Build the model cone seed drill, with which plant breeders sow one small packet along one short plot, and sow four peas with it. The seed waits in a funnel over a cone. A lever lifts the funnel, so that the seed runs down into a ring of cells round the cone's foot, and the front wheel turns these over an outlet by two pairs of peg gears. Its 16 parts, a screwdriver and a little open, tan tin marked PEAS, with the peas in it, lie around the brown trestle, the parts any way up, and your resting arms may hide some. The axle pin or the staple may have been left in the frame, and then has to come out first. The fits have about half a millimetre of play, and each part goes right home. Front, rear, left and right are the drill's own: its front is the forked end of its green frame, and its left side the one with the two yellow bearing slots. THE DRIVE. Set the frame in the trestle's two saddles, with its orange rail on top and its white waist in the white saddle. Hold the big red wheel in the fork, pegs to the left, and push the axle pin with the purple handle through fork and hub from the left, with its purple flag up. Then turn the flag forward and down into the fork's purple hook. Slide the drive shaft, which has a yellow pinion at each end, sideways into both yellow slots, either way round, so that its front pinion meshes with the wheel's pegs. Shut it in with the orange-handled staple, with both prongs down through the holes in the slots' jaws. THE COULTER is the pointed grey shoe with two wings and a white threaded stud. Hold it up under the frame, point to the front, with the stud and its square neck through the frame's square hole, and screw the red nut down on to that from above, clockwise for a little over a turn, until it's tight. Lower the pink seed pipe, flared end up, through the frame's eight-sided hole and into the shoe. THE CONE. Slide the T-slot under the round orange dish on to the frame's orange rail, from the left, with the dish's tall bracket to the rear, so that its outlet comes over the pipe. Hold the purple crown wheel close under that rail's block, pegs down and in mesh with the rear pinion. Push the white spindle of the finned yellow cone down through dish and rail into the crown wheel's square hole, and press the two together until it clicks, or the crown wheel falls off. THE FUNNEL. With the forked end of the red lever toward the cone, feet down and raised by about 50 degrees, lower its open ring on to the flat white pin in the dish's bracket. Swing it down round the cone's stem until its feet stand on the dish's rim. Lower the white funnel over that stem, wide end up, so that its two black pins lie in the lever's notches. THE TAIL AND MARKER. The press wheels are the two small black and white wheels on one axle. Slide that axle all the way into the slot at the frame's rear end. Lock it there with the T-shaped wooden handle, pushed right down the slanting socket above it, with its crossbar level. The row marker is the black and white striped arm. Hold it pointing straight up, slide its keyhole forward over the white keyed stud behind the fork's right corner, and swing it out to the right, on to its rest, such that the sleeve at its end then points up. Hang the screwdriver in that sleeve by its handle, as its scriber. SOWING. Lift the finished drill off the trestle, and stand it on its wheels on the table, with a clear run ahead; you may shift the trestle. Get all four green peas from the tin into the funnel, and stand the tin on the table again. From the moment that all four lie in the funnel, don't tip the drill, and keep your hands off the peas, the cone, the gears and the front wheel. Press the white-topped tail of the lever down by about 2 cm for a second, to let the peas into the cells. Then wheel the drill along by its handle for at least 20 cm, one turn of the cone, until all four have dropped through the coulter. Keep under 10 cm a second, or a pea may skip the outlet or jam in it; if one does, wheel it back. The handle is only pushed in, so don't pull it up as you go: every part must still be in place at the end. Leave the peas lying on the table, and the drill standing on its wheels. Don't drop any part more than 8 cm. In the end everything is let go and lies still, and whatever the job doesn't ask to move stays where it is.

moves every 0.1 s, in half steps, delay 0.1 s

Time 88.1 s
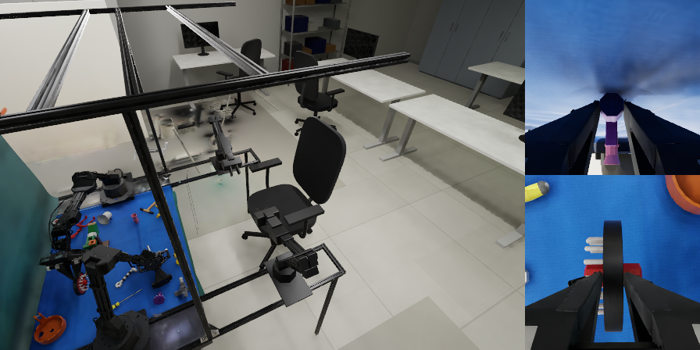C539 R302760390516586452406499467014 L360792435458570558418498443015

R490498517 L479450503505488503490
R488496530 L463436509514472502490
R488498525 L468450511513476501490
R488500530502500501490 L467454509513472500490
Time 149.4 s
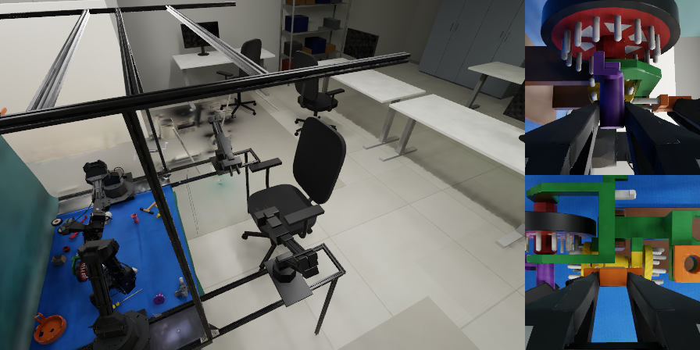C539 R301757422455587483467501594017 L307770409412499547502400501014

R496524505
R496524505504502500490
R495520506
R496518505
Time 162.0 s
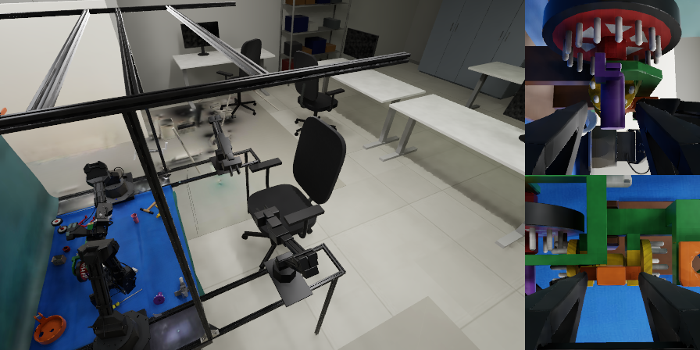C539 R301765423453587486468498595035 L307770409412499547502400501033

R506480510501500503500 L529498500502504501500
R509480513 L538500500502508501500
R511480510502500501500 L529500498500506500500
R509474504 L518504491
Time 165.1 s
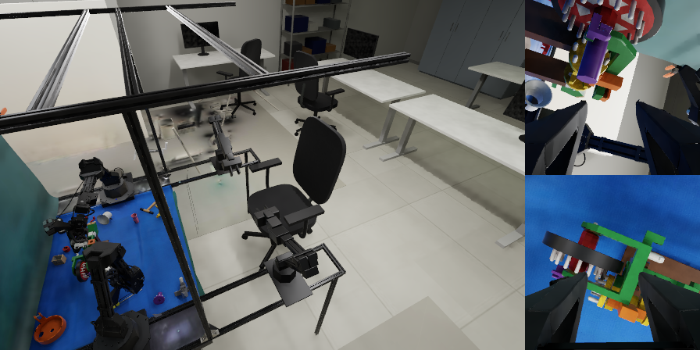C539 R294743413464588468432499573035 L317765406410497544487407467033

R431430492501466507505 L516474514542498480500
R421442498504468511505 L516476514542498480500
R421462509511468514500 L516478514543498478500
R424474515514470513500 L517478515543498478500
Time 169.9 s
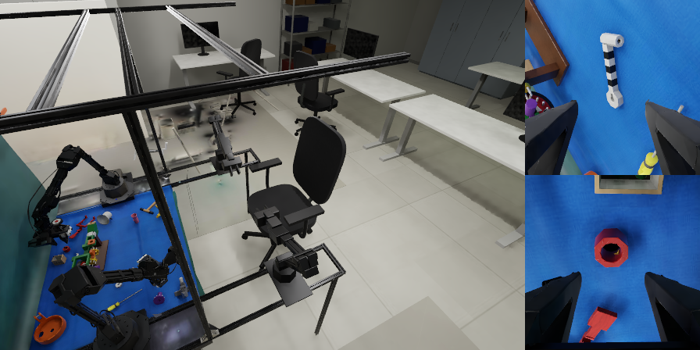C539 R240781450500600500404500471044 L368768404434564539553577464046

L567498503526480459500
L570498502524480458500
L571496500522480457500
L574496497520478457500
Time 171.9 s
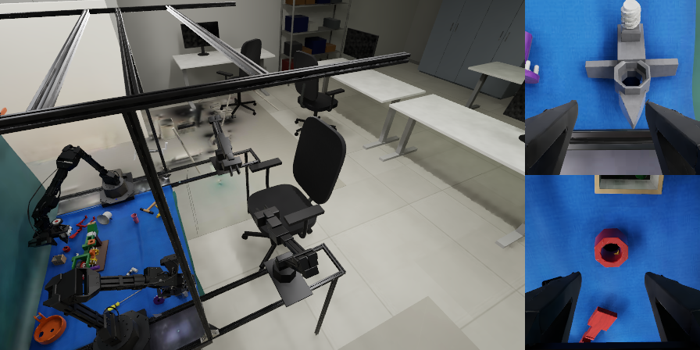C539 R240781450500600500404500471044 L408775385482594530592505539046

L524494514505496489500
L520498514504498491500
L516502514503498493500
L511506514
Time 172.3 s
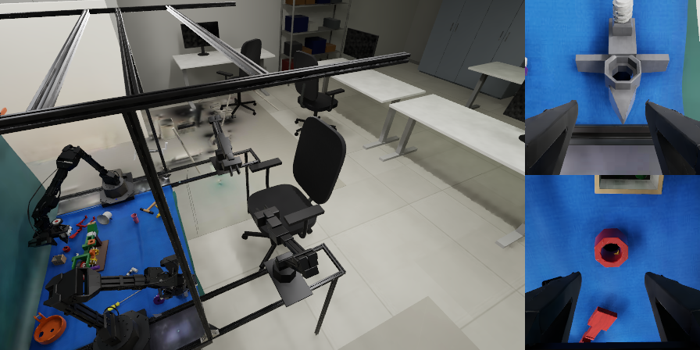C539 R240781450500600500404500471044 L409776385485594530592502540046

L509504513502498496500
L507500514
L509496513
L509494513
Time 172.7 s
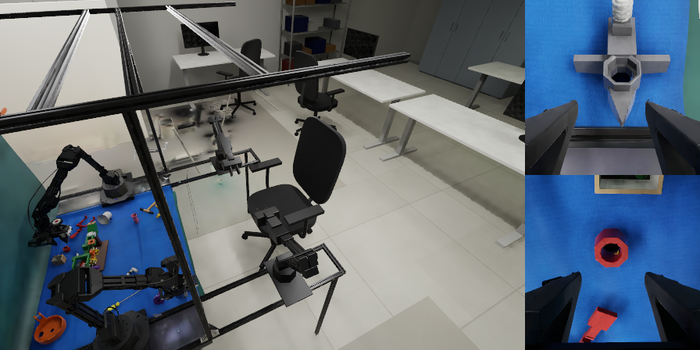C539 R240781450500600500404500471044 L409777385484594529591503541046

L512494512504498495500
L510494511
L510492511
L509492509
L510494507
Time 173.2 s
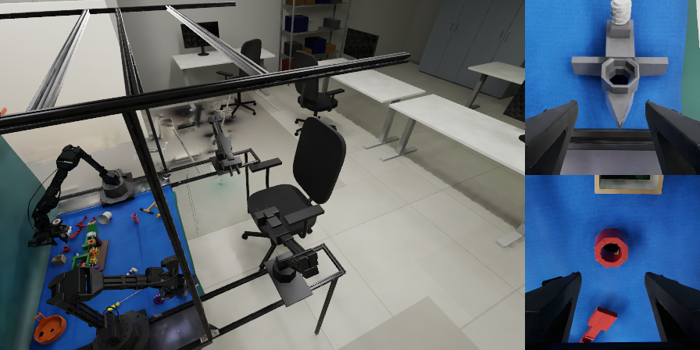C539 R240781450500600500404500471044 L409777386485594530591502541046

L505496504
L503498504
hold
hold
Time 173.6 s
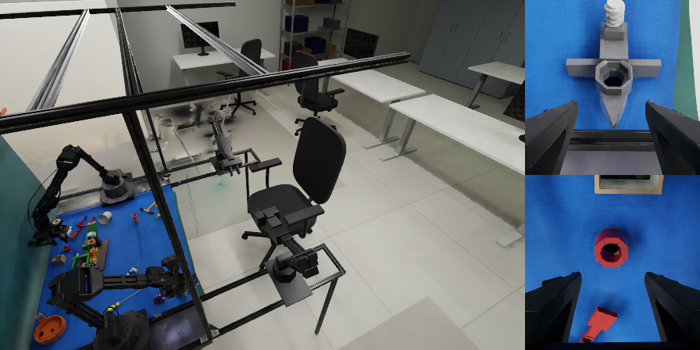C539 R240781450500600500404500471044 L410777387486594531591500541046

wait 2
L502510505499500497500
L506522511500500496500
L500532513
L493536510
L488530503
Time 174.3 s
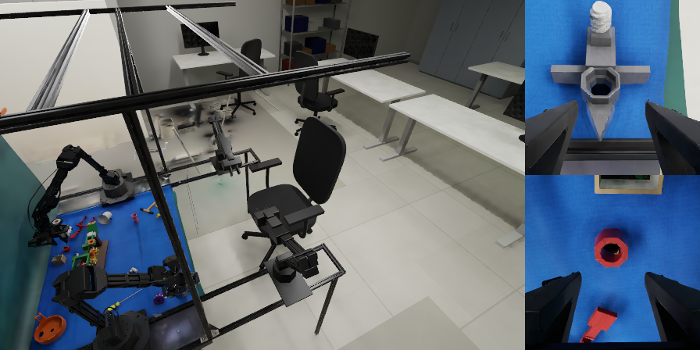C539 R240781450500600500404500471044 L412780390489594532591497542046

L487528500
L487528500
L487522499
L486520498497500505500
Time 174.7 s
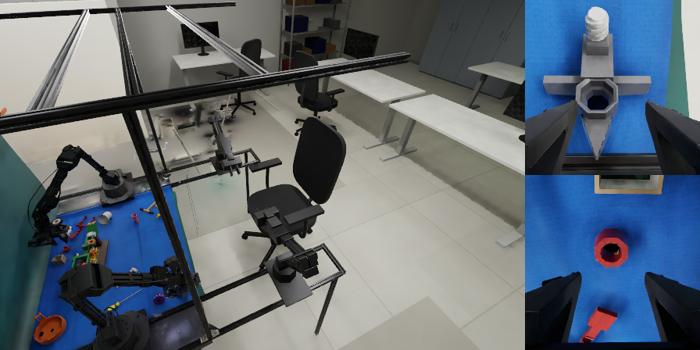C539 R240781450500600500404500471044 L411783391489594532591497541046

L484522497
L484522497
L485518495
L485518495
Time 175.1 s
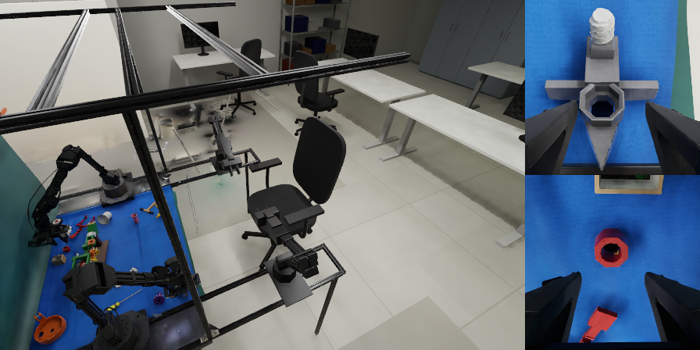C539 R240781450500600500404500471044 L411786392488594531591498541046

L485518495497500505500
L485514495
L488510492
L488506492
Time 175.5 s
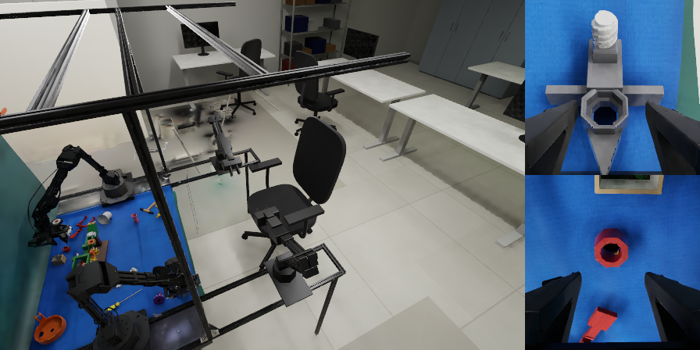C539 R240781450500600500404500471044 L410788392487594531591499541046

L490506493
L490506493
L490506493
L490504493
L494504495
L497502496
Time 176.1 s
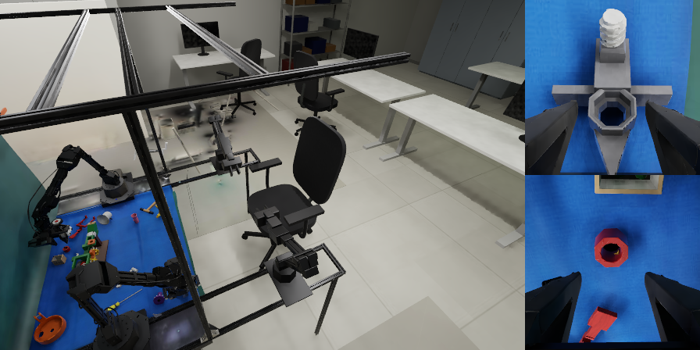C539 R240781450500600500404500471044 L409788391486594531591501541046

hold
hold
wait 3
L500498500501500498460
L500498500501500498460
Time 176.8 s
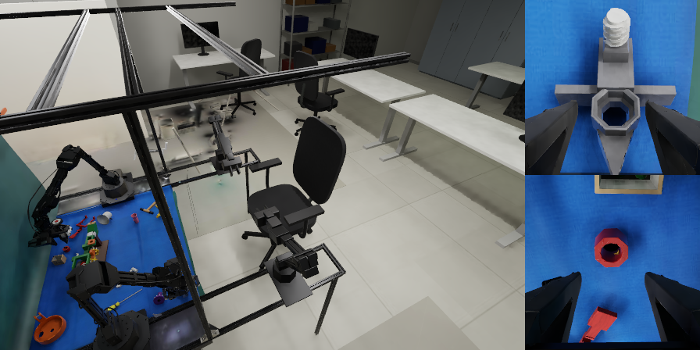C539 R240781450500600500404500471044 L408789391485594530591501541039

L502498501501500498468
L502498501500502500471
L502498501500500500471
L500498500500500500471
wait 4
L491484500498500504490
L481470498498498510490
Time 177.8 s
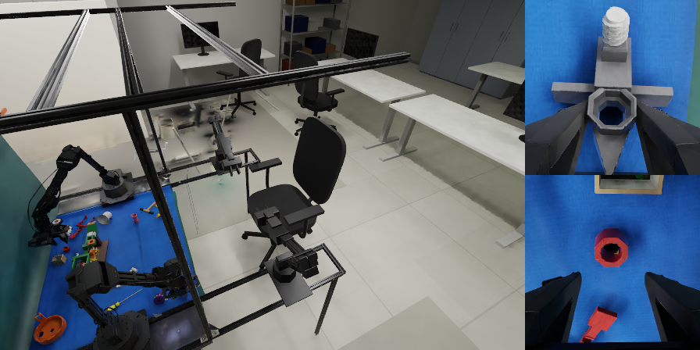C539 R240781450500600500404500471044 L408788391485594530591501541030

L470454508489488508490
L466442520481478502490
L467444522471474500490
L473450516463476498490
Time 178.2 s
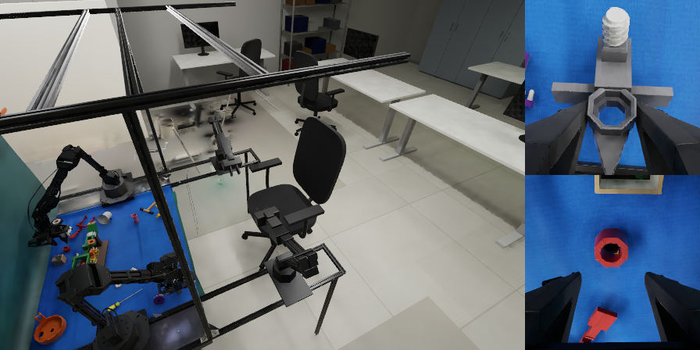C539 R240781450500600500404500471044 L402781391479596520588510546030

L479456508461484495490
L483458503460488492490
L487462500459494489490
L489464499459498488490
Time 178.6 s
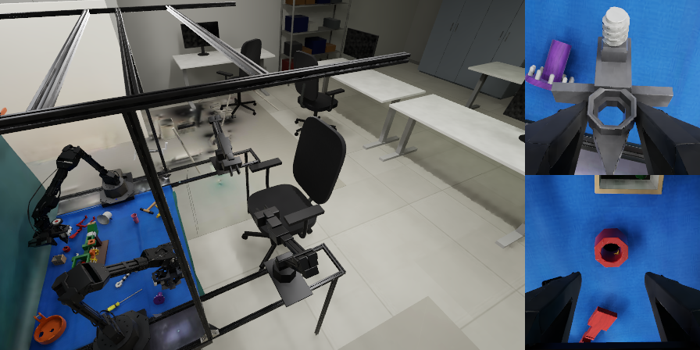C539 R240781450500600500404500471044 L397773391481598491585521549030

L491470500460502486490
L491474500461504484490
L493476501460506481490
L492476503463506480490
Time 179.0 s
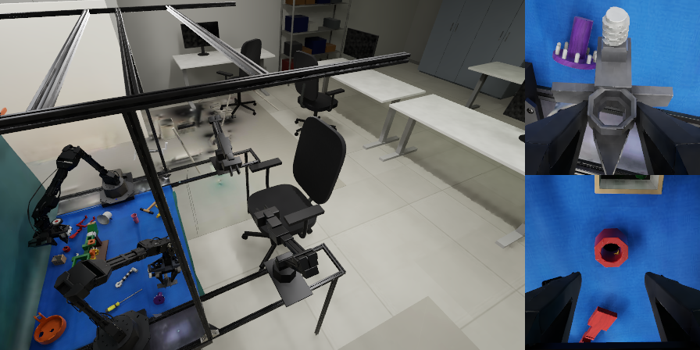C539 R240781450500600500404500471044 L394769390487595470588525541030

L495476506465506477490
L495478511466508473490
L494480513470508470490
L494482517471506468490
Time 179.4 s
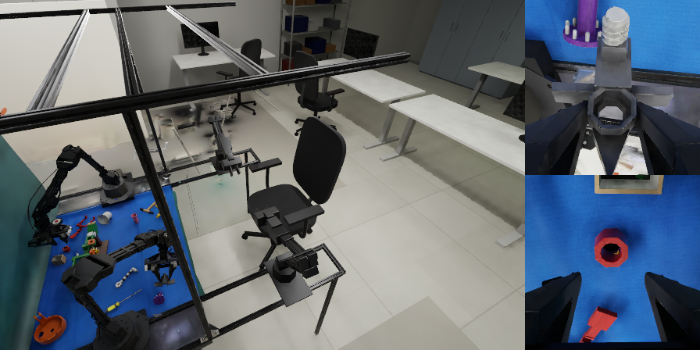C539 R240781450500600500404500471044 L392765390498587450594519529030

L494484522474506466490
L494484526478504463490
L493486530483504461490
L494488532486502460490
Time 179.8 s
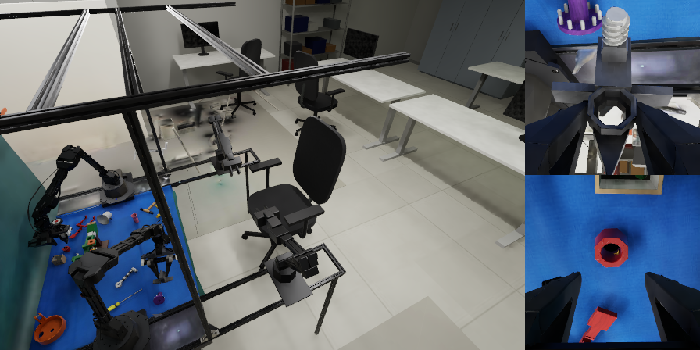C539 R240781450500600500404500471044 L390763393512577437597503522030

L490492540488500459490
L490498544492500456490
L487504551498496457490
L485506555503494457490
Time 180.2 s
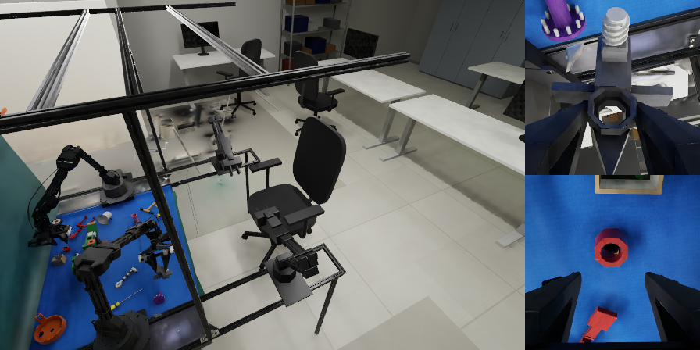C539 R240781450500600500404500471044 L388763398529567432596479520030

L483512560507492457490
L480518566512488457490
L478526571518486462490
L475530577522482464490
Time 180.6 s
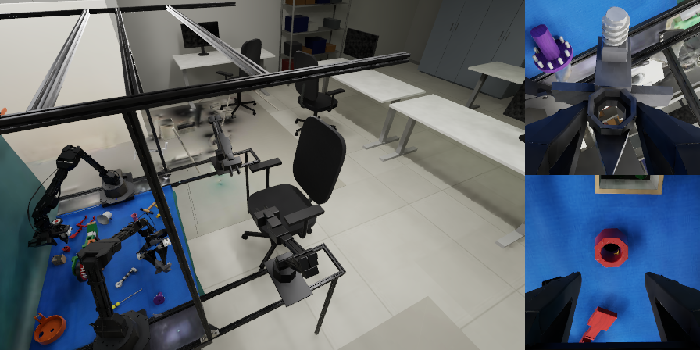C539 R240781450500600500404500471044 L384766408548560436586455523030

L484520557517486477490
L482522558517486482490
L481526564523484480490
L482522558521486483490
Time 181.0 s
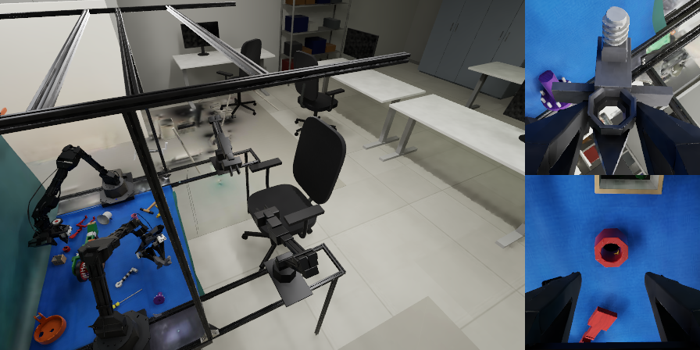C539 R240781450500600500404500471044 L381771417561559447577441524030

L477520553519484487490
L481518549519486489490
L485516546516488490490
L487512542515488492490
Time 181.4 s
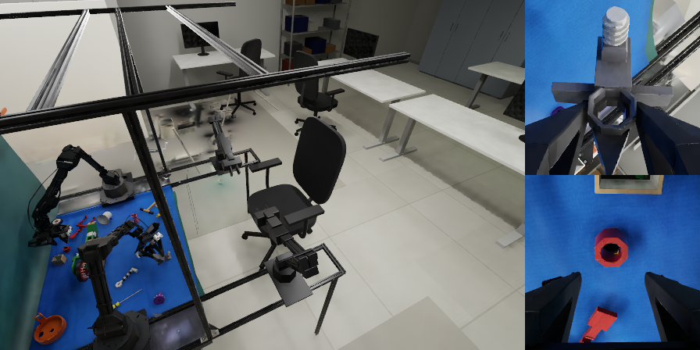C539 R240781450500600500404500471044 L377776425569559458571434523030

L490508535512492493490
L493506530511494494490
L493504528509494495490
L494504526509494495490
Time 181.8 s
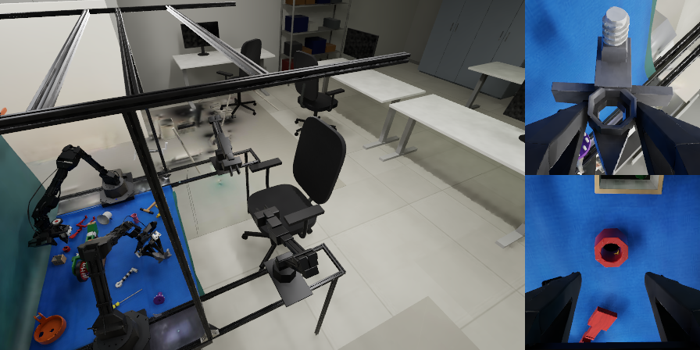C539 R240781450500600500404500471044 L375778429572559464569431523030

L494502526510494494490
L494502526509494495490
L495502524509492495490
L497500521506494496490
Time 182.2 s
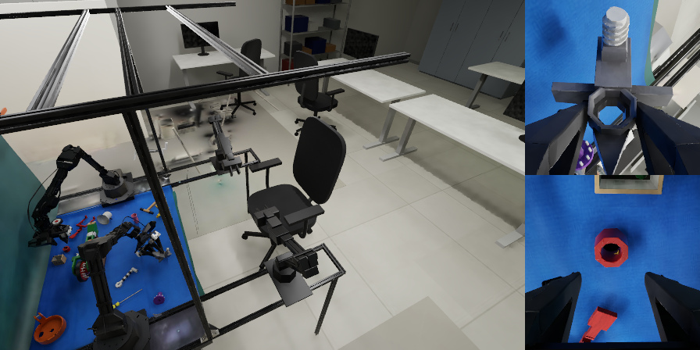C539 R240781450500600500404500471044 L374780431574559467567429523030

L499496515506498496490
L499494513504498497490
L501492512
L501492512
L501492512
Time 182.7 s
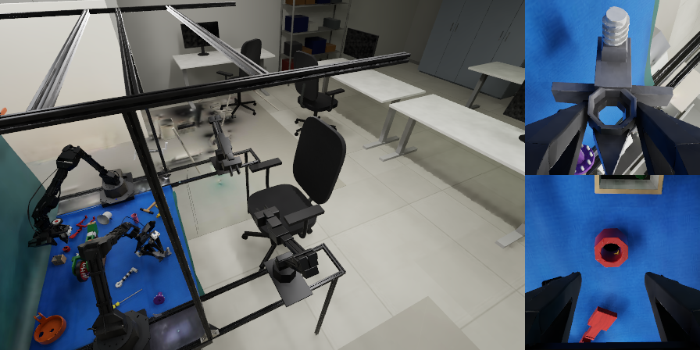C539 R240781450500600500404500471044 L374780432574559469566429523030

L500494509
L500498504
hold
hold
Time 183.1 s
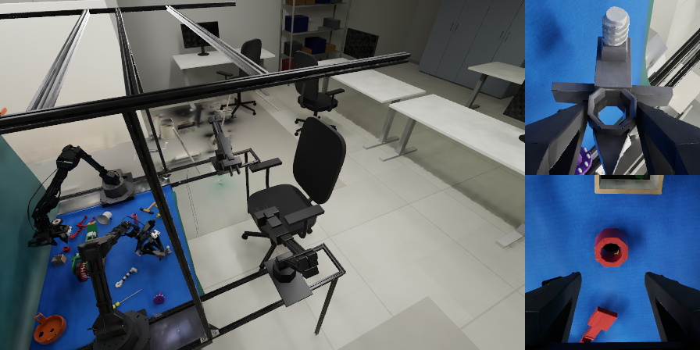C539 R240781450500600500404500471044 L374780433575559470565428523030

hold
L498508504504500500490
L498516504
L498518504504498502490
L500518500
L502518496500500500490
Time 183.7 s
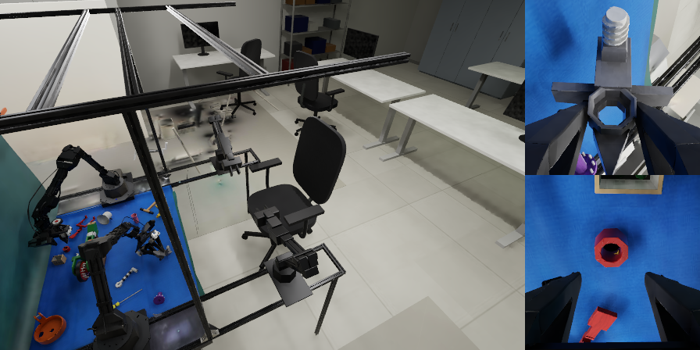C539 R240781450500600500404500471044 L373782435575560472566428521030

L502516492
L502514490
L502512490496502498490
L502510492
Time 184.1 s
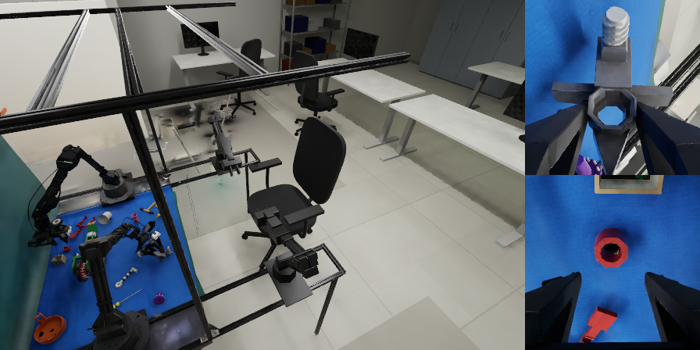C539 R240781450500600500404500471044 L373784435575560472566427521030

L502506492
L503502495
L503502495
L503502495
L503502495
L503502495
L503502495
L503502495
L502502496
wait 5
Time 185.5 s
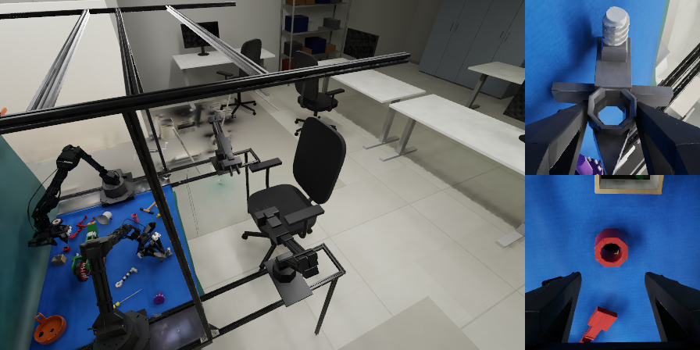C539 R240781450500600500404500471044 L373785434575559471565427521030

L501500498500500500519
L501500498500500500519
L500498500500498500516
hold
hold
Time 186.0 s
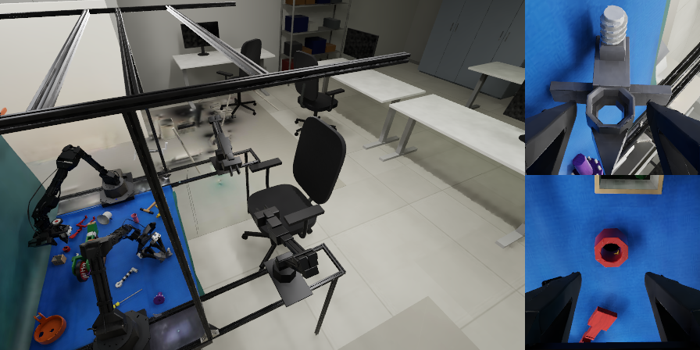C539 R240781450500600500404500471044 L373785434575559471565427522048

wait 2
L488488503501500498500
L477478502499502497500
L461466508
L449460518
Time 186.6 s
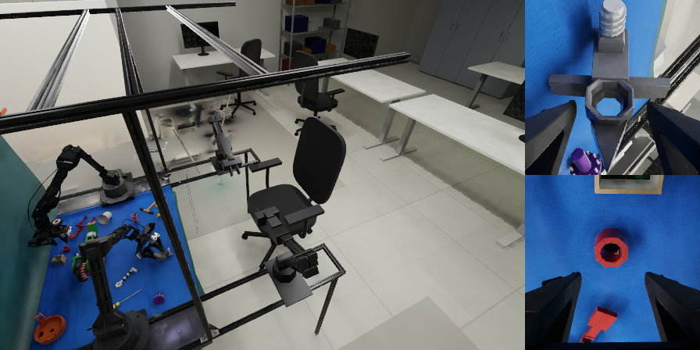C539 R240781450500600500404500471044 L372783433576557469564426522048

L457468522
L469478519
L480486515503500504500
L483490516
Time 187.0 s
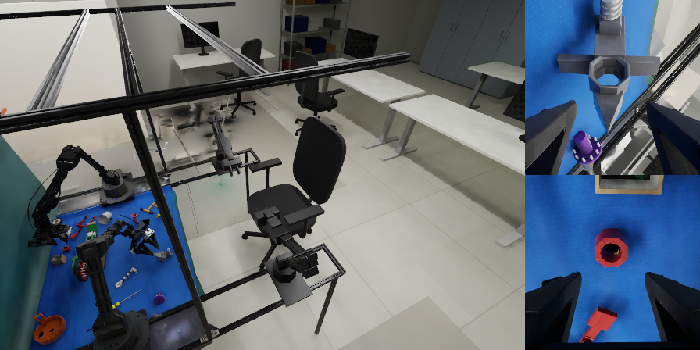C539 R240781450500600500404500471044 L366779435576557470564426522048

L482492516
L482492514503498504500
L487496509
L489500508
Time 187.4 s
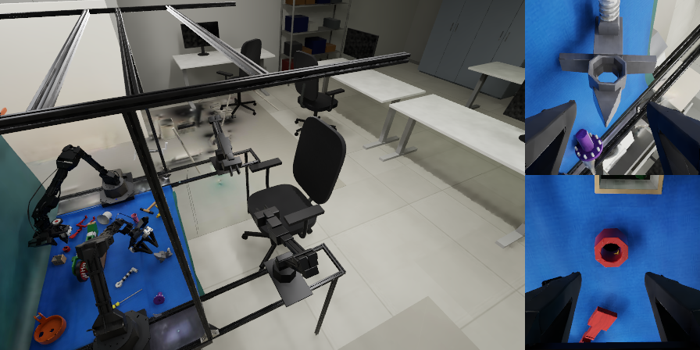C539 R240781450500600500404500471044 L365777437576558470565427521048

L492500507
L494498508
L495498506
L496498505
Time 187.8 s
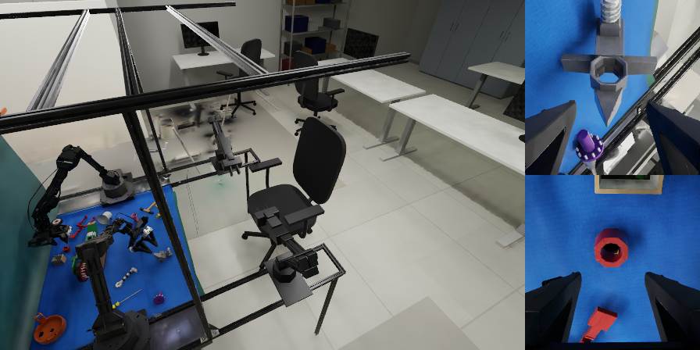C539 R240781450500600500404500471044 L364777437575559471565427521048

hold
hold
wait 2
L504498497492506507500
L509494495483510516500
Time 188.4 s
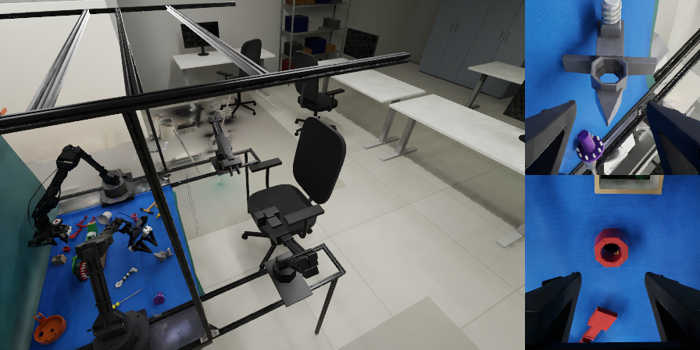C539 R240781450500600500404500471044 L363777438575560471566428522048

L512492497480514528496
L518494500482518534500
L519496502483518536494
L517498501482516538500
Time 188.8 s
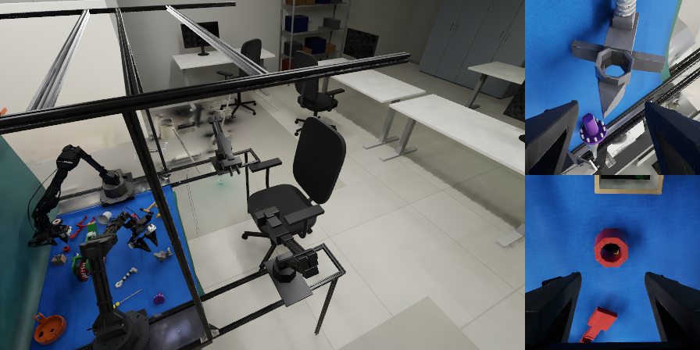C539 R240781450500600500404500471044 L364776437562567459578443525044

L516498503486514540495
L518496504488514541500
L522496506489512541495
L524496505490512544500
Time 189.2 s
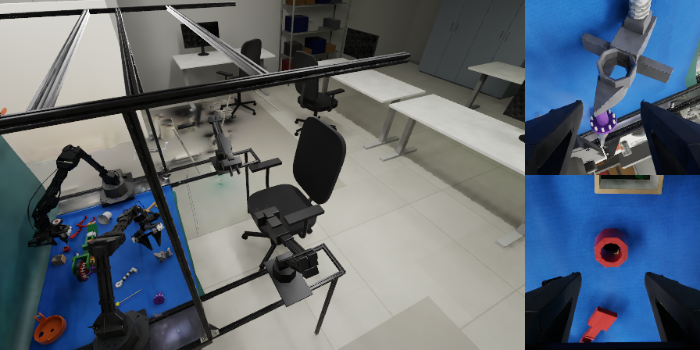C539 R240781450500600500404500471044 L366775438541575448591466523038

L526498506493510543495
L529498505495510544500
L531496506498510546495
L531496504500510547500
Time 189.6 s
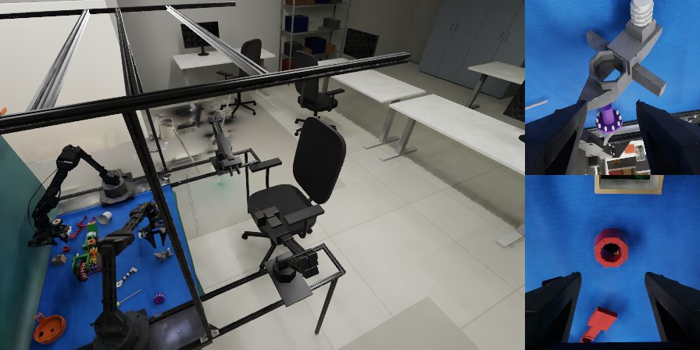C539 R240781450500600500404500471044 L370774439519580443598492520032

L531496504503508546495
L531498504506508545500
L531496504507508545500
L531496504509506546500
